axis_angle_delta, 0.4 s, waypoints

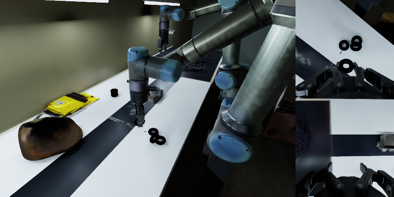R 570 -342 232, 0 0 -100, 1 100 0, 87. L 365 376 90, 1 -1 -100, -61 79 -1, 49. Camera 67 858 536, 41 -76 -50, -88 -47 0

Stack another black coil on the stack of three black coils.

right position: 0.0 0.0 0.0; rotation: -0.15 0.98 0.15 0.1; gripper: 8.8
left position: 16.9 -7.9 2.1; rotation: 0.01 -0.31 -0.95 14.4; gripper: 3.0
